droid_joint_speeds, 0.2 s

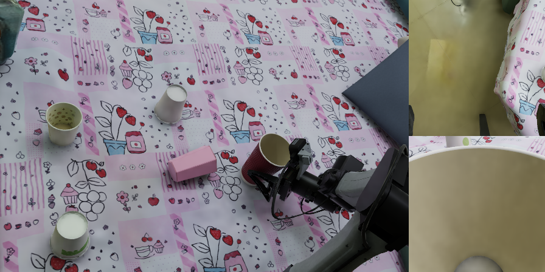R joints -62 107 42 -5 -69 -67, 278 -424 67, 88 33 -34, 33 -94 -5, 97. L joints 14 76 98 -84 6 11, 269 277 322, 46 1 -89, 3 -100 0, 98. Camera 76 199 846, 32 -53 -79, -50 -80 33

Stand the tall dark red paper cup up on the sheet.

[0.00, -0.01, -0.05, 0.09, 0.02, 0.09, 0.00, 0.00, 0.00, 0.00, 0.00, 0.00, 0.00, 0.00]
